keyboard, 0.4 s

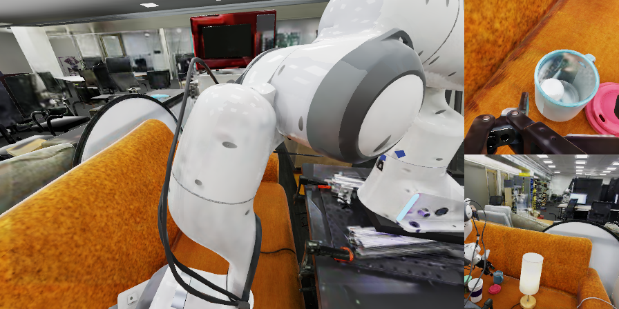R -198 619 281, -23 73 64, 92 -6 39, 88. Camera 718, -2 46 89, 100 4 0

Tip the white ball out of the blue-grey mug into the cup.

> a5 f27 w15 x1
